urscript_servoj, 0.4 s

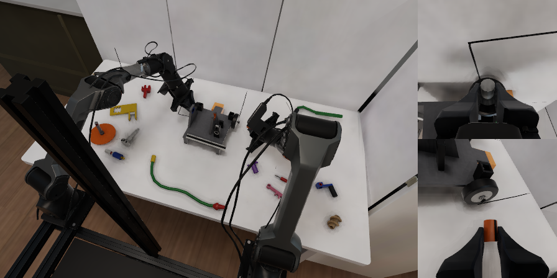R joints 1 122 -53 -58 -38 -11, 446 -185 43, 61 53 -59, 79 -39 47, 20. L joints -16 145 -123 -27 66 -90, 481 69 39, 0 -46 -89, 100 -9 4, 20. Camera -159 -195 799, 55 16 -82, 29 -96 0
servoj([0.0143, 2.1348, -0.9297, -1.0176, -0.6588, -0.1844]) # right
rq_move(204) # right
servoj([-0.2766, 2.5300, -2.1396, -0.4793, 1.1525, -1.5700]) # left
rq_move(205) # left

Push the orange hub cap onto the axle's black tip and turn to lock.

servoj([-0.0442, 2.2207, -1.0209, -1.1774, -0.7828, -0.4048]) # right
rq_move(255) # right
servoj([-0.2689, 2.5323, -2.1487, -0.4790, 1.1676, -1.5876]) # left
rq_move(255) # left
